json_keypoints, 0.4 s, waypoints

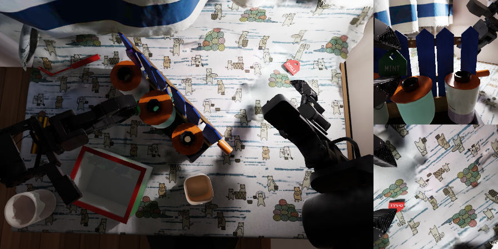R 325 -212 120, 70 1 -71, 57 -61 55, 66. L 270 160 198, 50 -80 -34, -17 30 -94, 42. Camera 157 24 691, 15 2 -99, 2 -100 -1
{"right": {"points": [240.8, -213.9, 205.3, 301.0, -186.0, 96.4, 349.8, -238.6, 143.9]}, "left": {"points": [210.9, 256.0, 239.1, 265.0, 169.5, 168.6, 275.8, 151.1, 227.1]}}

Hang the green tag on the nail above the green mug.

{"right": {"points": [348.5, -247.7, 204.0, 365.5, -224.0, 79.9, 423.0, -282.1, 106.5]}, "left": {"points": [214.4, 199.9, 235.7, 280.9, 105.9, 200.7, 283.8, 102.8, 220.3]}}
